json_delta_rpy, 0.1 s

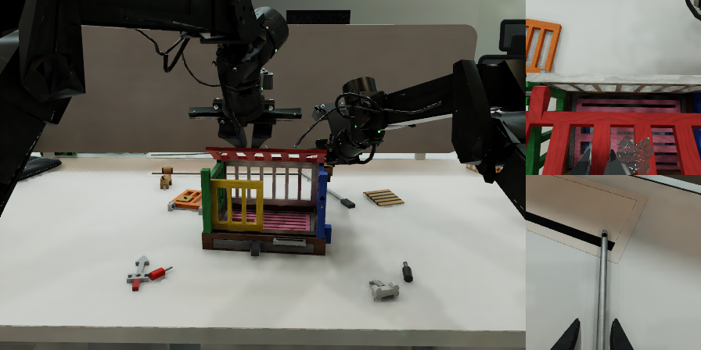R 681 -122 63, 75 30 -59, 38 -93 1, 21. L 469 36 151, 53 -5 -85, -11 -99 0, 12. Camera -228 17 343, 95 0 -32, 0 -100 0

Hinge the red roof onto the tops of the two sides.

{"left": {"position": {"x": -0.8, "y": 0.5, "z": -2.3}, "rotation": {"roll": -0.3, "pitch": -2.5, "yaw": 0.2}, "grip": 0.00}}
